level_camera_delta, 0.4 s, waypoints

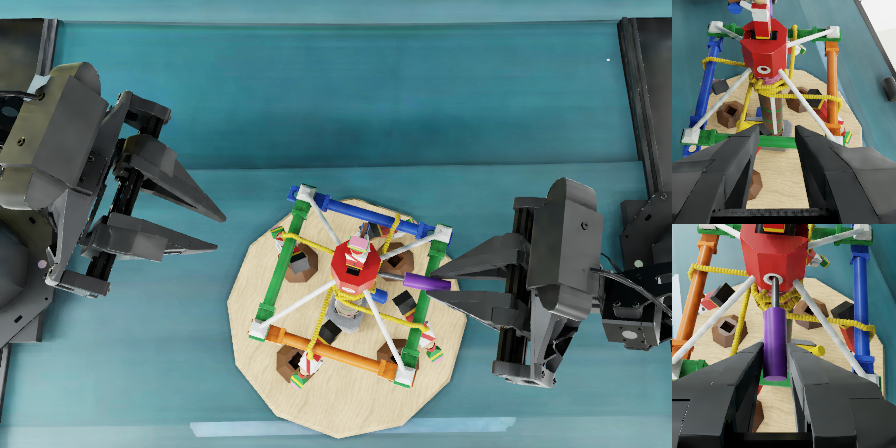R 98 529 98, -81 57 16, 21 3 98, 13. L -100 459 130, 84 50 -22, -24 -3 -97, 20. Camera 775, 1 96 28, 100 -1 0

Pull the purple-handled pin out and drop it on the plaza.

R511502496500500499496 L501500500501500500499
